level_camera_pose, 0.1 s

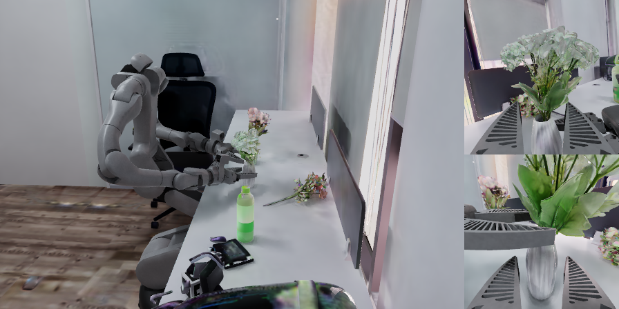R 71 734 1771, 71 20 67, 69 -1 -73, 89. L 74 661 1780, 78 1 -63, -63 15 -77, 86. Camera 809, 0 34 94, 100 0 0
R518684693571520567569499427089 L518665695578501437437515423086

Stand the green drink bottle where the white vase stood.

R508681683572520567568499427091 L510664701578502437437514423090
